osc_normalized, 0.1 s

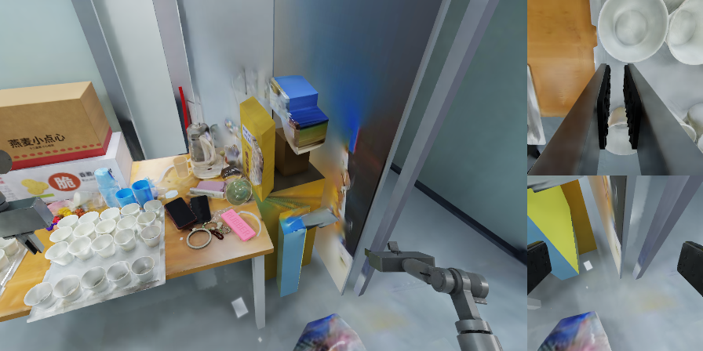R 617 -426 -32, 74 1 -68, 0 -100 -1, 94. L 534 695 122, 0 -1 -100, 29 -96 1, 9. Base. Head 0 37. Camera 59 1 758, 79 0 -61, -1 -100 -1

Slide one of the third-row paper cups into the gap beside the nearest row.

[0.000, 0.000, 0.000, 0.000, 0.000, 0.000, -1.00, 0.000, 0.000, 0.000, 0.000, 0.000, 0.000, 0.85, 0.014, -0.006, -0.006, 0.000, 0.000]
